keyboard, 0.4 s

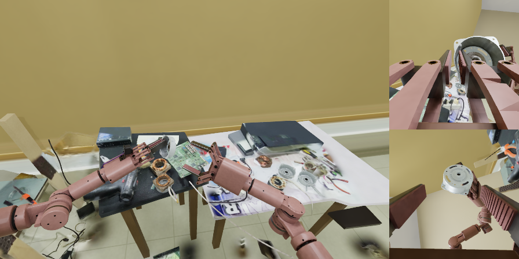R -21 428 400, -88 -16 44, -30 91 -27, 80. L -110 433 458, 83 -19 52, 47 -27 -84, 11. Base. Camera 700, 0 63 77, 100 0 0

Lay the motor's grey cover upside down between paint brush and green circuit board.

R> d16 r12 s7 z2 L> a3 f4 w6 k2 q2 j1 x11
